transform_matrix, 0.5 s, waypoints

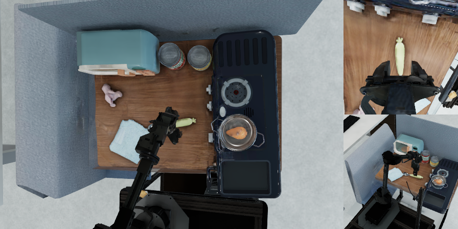R 310 -59 57, 0 0 -100, -97 -26 0, 42. Camera 365 -228 892, -3 21 -98, 6 -97 -22
matrix: 0.255 -0.967 0.000 0.310 -0.967 -0.255 -0.003 -0.059 0.003 0.001 -1.000 0.057; gripper: 0.042

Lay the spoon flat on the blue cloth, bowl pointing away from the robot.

matrix: 0.268 -0.963 -0.011 0.311 -0.963 -0.268 -0.007 -0.049 0.004 0.013 -1.000 0.045
